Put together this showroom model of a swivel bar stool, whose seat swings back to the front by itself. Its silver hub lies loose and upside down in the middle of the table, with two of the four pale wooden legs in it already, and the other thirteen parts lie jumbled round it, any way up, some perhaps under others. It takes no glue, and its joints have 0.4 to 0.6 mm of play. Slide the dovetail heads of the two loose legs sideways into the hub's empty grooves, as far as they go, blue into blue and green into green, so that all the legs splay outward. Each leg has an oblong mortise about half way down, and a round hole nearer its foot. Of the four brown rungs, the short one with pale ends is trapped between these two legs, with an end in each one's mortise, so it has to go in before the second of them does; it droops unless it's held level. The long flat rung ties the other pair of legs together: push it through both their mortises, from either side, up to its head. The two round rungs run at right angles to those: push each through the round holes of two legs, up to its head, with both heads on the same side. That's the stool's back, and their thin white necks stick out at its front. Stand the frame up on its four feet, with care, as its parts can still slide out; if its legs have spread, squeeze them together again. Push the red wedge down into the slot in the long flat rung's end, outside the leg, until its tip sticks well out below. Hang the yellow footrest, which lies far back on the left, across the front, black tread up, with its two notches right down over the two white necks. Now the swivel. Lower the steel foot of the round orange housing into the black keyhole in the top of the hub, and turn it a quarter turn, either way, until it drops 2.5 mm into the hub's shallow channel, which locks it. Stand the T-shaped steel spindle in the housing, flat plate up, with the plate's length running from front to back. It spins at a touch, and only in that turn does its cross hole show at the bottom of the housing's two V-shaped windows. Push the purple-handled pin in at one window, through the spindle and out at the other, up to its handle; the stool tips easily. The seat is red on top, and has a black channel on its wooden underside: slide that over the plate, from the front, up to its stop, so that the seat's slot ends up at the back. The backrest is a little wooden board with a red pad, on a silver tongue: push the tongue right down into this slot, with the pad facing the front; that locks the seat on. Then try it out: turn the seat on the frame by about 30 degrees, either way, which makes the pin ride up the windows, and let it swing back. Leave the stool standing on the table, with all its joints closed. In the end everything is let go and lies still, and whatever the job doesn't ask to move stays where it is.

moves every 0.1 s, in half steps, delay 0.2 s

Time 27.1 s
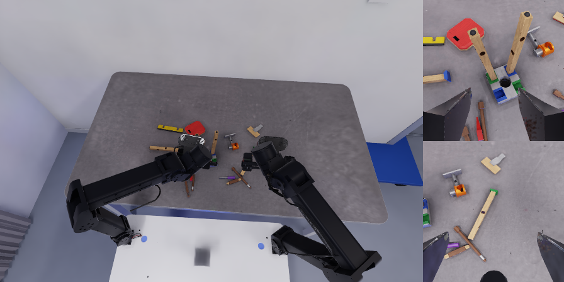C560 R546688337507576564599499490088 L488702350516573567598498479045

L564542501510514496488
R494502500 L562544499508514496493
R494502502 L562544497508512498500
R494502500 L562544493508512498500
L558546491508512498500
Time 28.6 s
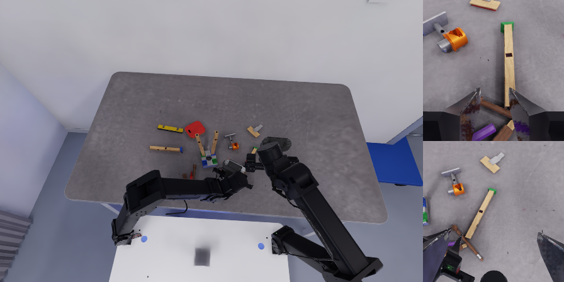C560 R548688337506576564600500492088 L529733347538561570589498454029

L520516509
L512518509500504500500
L513518511
L513518511
L512514509
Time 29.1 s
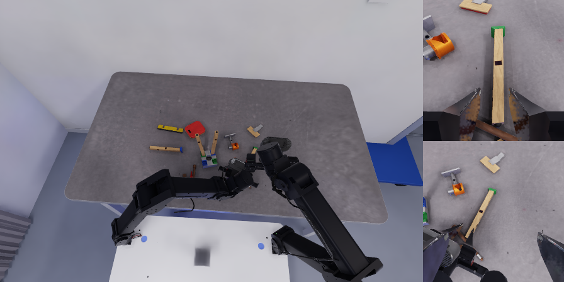C560 R548688337506576564600500492088 L535736350538559571589498454029

L512514509
L513514511
L510516510
L506512506
L504508502
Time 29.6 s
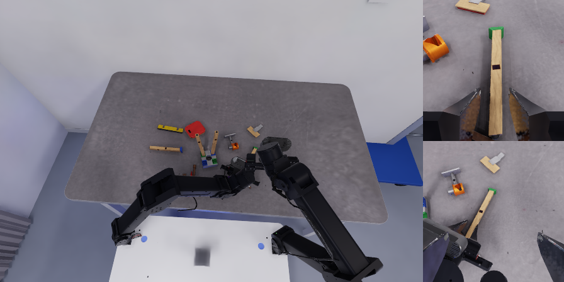C560 R548688337506576564600500492088 L537738352539559571588498453029

L504506500
L504508500
L502508500
L502508500
L502506500
L500506500
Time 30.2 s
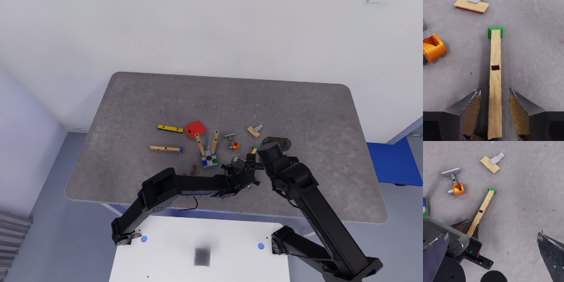C560 R548688337506576564600500492088 L537739353539559570588498453029

hold
hold
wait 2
L504510510
L509516516
L511518520
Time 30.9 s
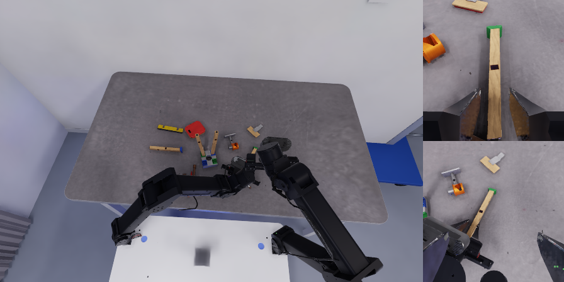C560 R548688337506576564600500492088 L538740353540560570588498452029

L513510515
L511506512
L508504510
L509504512
L509504512
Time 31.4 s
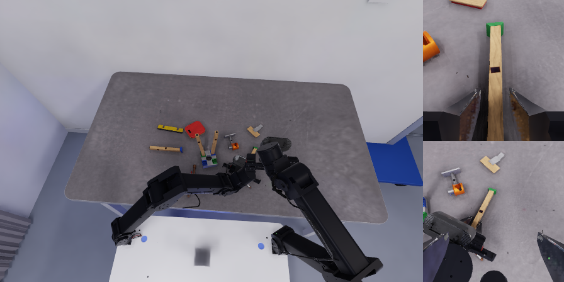C560 R548688337506576564600500492088 L540744357539560570588498452029

L509506512
L506504508
L504500504500502498471
L502496502500502498471
L502496502500500498486
